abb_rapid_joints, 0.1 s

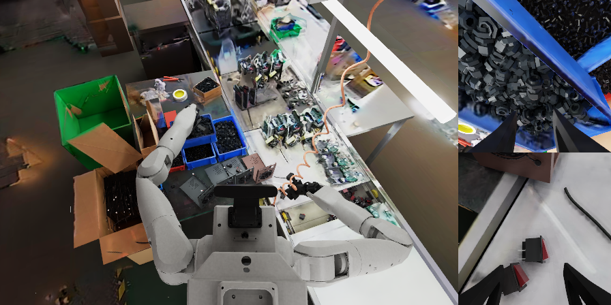R joints -27 -65 64 96 -54 -20 18, 512 -265 35, 37 55 -75, 73 -67 -14, 58. L joints 74 29 -82 -45 -26 -12 72, 822 300 198, 18 15 -97, -85 52 -7, 35. Camera -175 23 1475, 55 3 -84, 3 -100 -2
T_ROB_R: MoveAbsJ [-27.4,-65.1,63.8,95.8,-54.1,-20.4,18.0], vmax, fine, tool0;
T_ROB_R: g_MoveTo 57.5;
T_ROB_L: MoveAbsJ [73.7,28.9,-81.7,-45.0,-26.4,-11.9,72.0], vmax, fine, tool0;
T_ROB_L: g_MoveTo 35.5;

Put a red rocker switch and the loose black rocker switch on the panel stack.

T_ROB_R: MoveAbsJ [-27.8,-64.9,63.7,95.7,-54.2,-21.2,18.3], vmax, fine, tool0;
T_ROB_R: g_MoveTo 58.9;
T_ROB_L: MoveAbsJ [73.9,28.6,-81.7,-44.3,-26.4,-12.4,71.8], vmax, fine, tool0;
T_ROB_L: g_MoveTo 36.2;
